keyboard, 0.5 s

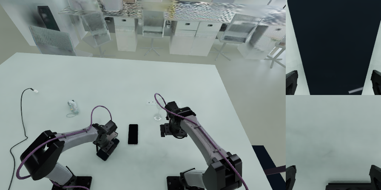R 181 716 290, 0 100 3, 100 0 0, 89. L -220 857 258, -2 100 -2, 85 0 -52, 89. Camera 882, 2 77 64, 100 -2 0

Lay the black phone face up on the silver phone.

L> a1 f4
